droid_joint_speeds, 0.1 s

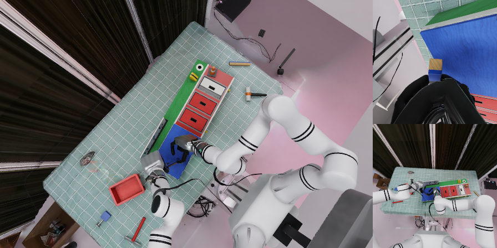R joints 92 -82 40 -100 55 72 -28, 392 61 195, 8 89 -44, 84 -30 -46, 35, tips -23 91 123, -43 118 151, -31 77 82, -45 76 74, -65 69 67. L joints -77 -61 -32 -95 -77 42 122, 403 114 192, -49 -34 -80, 87 -25 -43, 12, tips 17 98 112, 45 108 140, 39 79 96, 49 70 65, 58 73 48. Camera 351 26 1123, 10 -11 -99, -77 -63 -1

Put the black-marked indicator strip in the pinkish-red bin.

[-0.37, 0.22, -0.21, -0.43, -0.57, -0.16, 0.00, 0.60, 0.000, 0.000, 0.000, 0.000, 0.000, 0.000, 0.000, 0.000, 0.000, 0.000, 0.000, 0.000, 0.000, 0.000, 0.000, 0.31, 0.21, 0.06, -0.46, 0.93, 0.07, -0.93, 1.00, 0.000, 0.000, 0.000, 0.000, 0.000, 0.000, 0.000, 0.000, 0.000, 0.000, 0.000, 0.000, 0.000, 0.000, 0.000]
